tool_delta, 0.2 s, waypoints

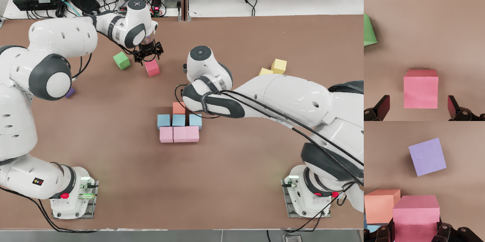R 58 919 447, 0 100 -1, 100 0 1, 53. L -176 951 697, 0 100 -1, 92 0 40, 86. Camera 1039, -1 94 35, 100 1 0

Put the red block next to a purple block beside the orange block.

R501494547500501500459 L503504536500500500500
